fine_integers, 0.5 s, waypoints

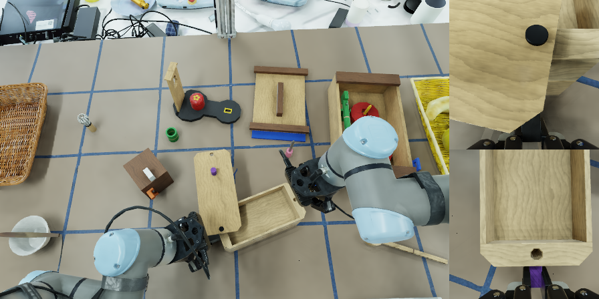R 364 -181 85, -5 16 -99, 94 34 0, 13. L 271 79 21, 15 -43 -89, -95 -33 0, 17. Camera 174 -3 817, 41 3 -91, -3 -100 -4
36448,-18090,8539,-17277,-24510,-1551,1320,27088,7926,2145,22952,-16361,5540,1748

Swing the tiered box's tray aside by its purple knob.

39613,-16643,8637,-15270,-25661,-1329,0,27105,7919,2148,22953,-16358,5576,0
